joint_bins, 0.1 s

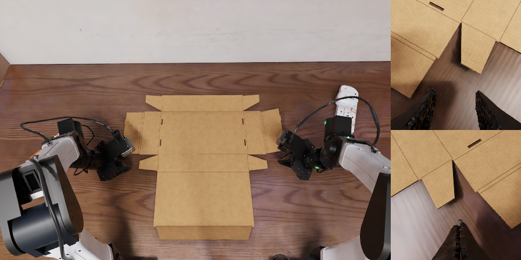R joints -11 93 48 -32 -35 -67, 310 -219 55, 28 50 -82, 86 -51 -2, 0. L joints 19 101 55 -40 35 79, 313 267 41, 26 -50 -83, -87 -49 2, 39. Camera -13 41 818, 50 1 -87, 0 -100 -1

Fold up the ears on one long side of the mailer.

128 128 128 128 128 128 0 128 128 128 128 128 128 106
